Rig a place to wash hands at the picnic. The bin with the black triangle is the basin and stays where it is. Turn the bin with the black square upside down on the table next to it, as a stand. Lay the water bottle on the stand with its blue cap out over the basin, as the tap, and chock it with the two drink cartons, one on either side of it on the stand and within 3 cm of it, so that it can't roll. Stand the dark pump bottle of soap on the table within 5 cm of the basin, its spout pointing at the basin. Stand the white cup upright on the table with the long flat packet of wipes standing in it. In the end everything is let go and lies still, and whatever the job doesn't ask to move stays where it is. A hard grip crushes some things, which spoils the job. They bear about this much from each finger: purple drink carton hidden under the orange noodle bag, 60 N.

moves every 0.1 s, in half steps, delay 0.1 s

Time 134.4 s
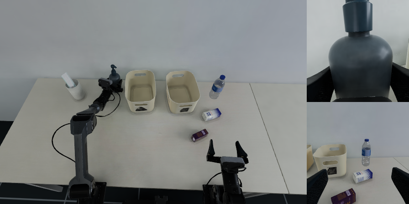C557 R577683317508502600600498492105 L437716439532508595595501468071

L521466514518504491490
L516472510514502493490
L514476509512500494490
L514482509509500495490
L513486507509500495490
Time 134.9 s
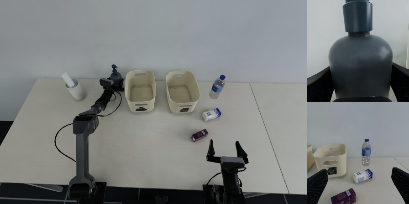C557 R577683317508502600600498492105 L439717441533502594594500467071

L513490507507500496490
L513490507507500496490
L512490505
L512490505
L512490505
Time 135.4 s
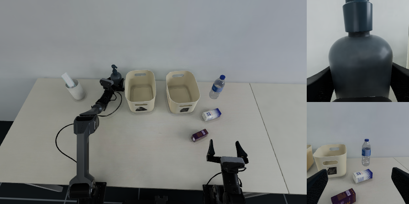C557 R577683317508502600600498492105 L440717441533500594594500467071

L512490505
L512490505
L509490504
L507490501
L505492502
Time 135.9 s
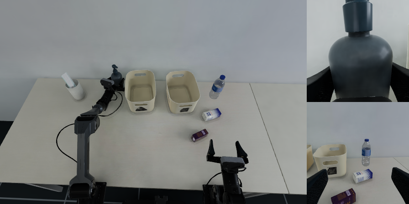C557 R577683317508502600600498492105 L440717442533499594594500467071

L503492501
L501492502
L500494500
L500494500
L500494500
L500494500
L500494500
L498494501
L498494501
L498494501
L500494500
L500496500
L498496501
L498496501
L500496500
hold
L500496500500500500522
L500496500500500500522
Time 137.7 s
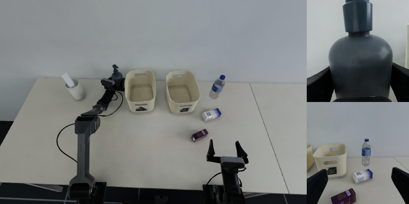C557 R577683317508502600600498492105 L441717442533499594594500467074

L498496501500500500518
L496500500
L493502499
L493504499
L494504501
L496506500
L497506499
L497504499
L497504499
L500504500
L500504500
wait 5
R493490517495496487488 L495500487
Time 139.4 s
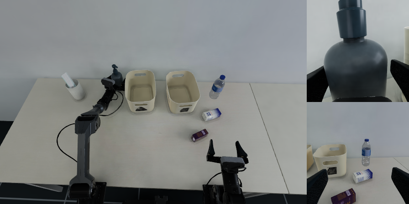C557 R577683317508502600600498492105 L442715442534498594594500466091

R488480533491490473488 L489498474
R483470549491488462480 L485496463
R482462557494486454486 L483488459
R480468562495486451480 L482484457
R478472563497486450486 L482482456505500502500
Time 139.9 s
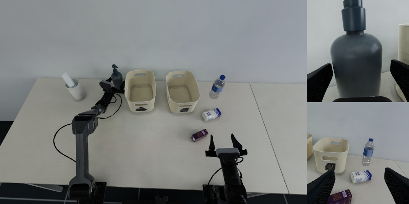C557 R575681325503510599597476500075 L440716435534500594594498466091

R475478565498484452479 L481484454505500502500
R473480566499486451486 L481484451505498502500
R470484565502486452485 L480480452
R472484564503488453491 L478474453502500504500
R471490567503490453495 L473468453
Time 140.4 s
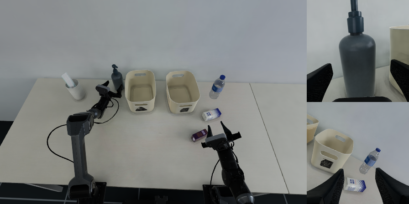C557 R569679338495514599583446512047 L436714425533500594594499467091

R469496566503488453500 L473466453500500504500
R466506565503488453500 L478468453500500504500
R463512564502488456500 L480470452498500505500
R461516563501488454500 L481470451497500504500
R461520563503490453500 L481472451497502504500
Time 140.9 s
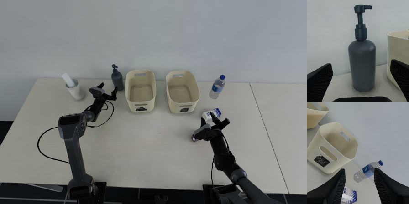C557 R563682349491518598562424520046 L430709417533503594595499467091

R460526561504490455500 L485472449497502504500
R461530559504492455500 L484474447497502504500
R459536555504492455500 L488476446497500504500
R460540552503492453500 L488476446496500502500
R463542551504494455500 L490478446496500502500
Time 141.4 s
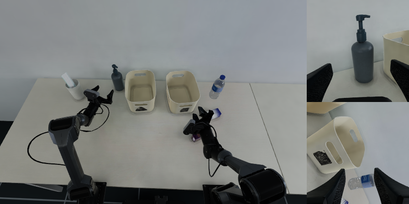C557 R554691361490523597533409525046 L427704407532507594595500467091

R467538544504494460500 L493482452496502502500
R474528536504496469500 L496486462
R480522531504496478500 L499492471
R483518529504498482500 L500494478498500501500
R486514525504498487500 L500494482
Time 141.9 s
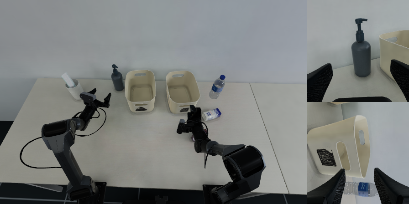C557 R549700368491525596509404526046 L425701399532510594594501467091

R487510523503498489500 L501494484
R490506519504498491500 L499496485
R490506516503500492500 L500498487
R490506516503500492500 L501498488
R490506516503498492500 L501496488498502501500
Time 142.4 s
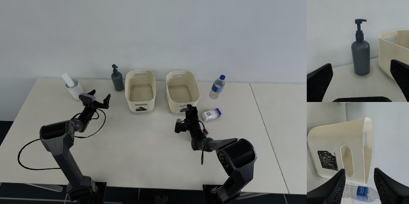C557 R547703372492525596501403525046 L425700397532511594595500468091

R492504515503500494500 L501496488
R495500512 L500498491
R495496507 L499502494
R497494506 L500504496
R497494504 L501502497
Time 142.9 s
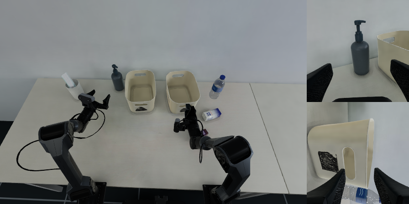C557 R546705373492525596498403525046 L424699395533511594594501467091

R497496504 L501502497
R497496504 L501502497
R497496504 L501504497
R499496503
hold
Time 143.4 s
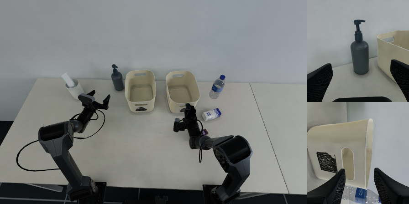C557 R546704374493524597498403524046 L425699395533511594594500467091

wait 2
R503500514
R505502527500498500500
R501506538
R502510539
R501514540
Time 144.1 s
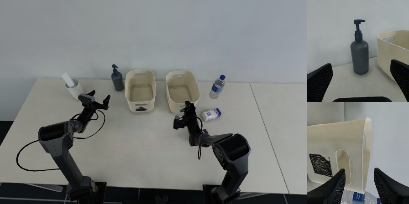C557 R546704378492523597497403522046 L425699395533511594594500467092

R500516538
R500516538
R500516538
R500514527
R502510512
